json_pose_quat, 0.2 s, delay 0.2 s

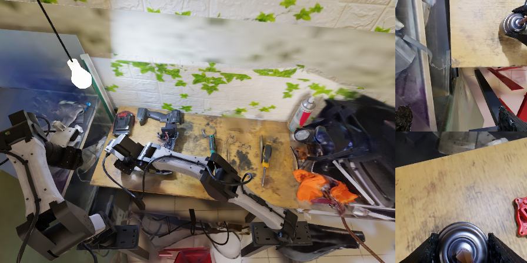R 276 297 62, 27 61 -74, 91 -41 -1, 40. L 205 411 219, 23 -4 -97, -17 -99 0, 68. Camera -140 7 938, 53 -2 -84, -2 -100 1
{"right": {"position": [0.276, 0.297, 0.062], "rotation": [0.199, -0.785, -0.505, -0.300], "gripper": 0.040}, "left": {"position": [0.205, 0.411, 0.219], "rotation": [0.009, 0.989, -0.085, 0.117], "gripper": 0.068}}

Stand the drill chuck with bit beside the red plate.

{"right": {"position": [0.281, 0.296, 0.076], "rotation": [0.198, -0.785, -0.498, -0.311], "gripper": 0.026}}
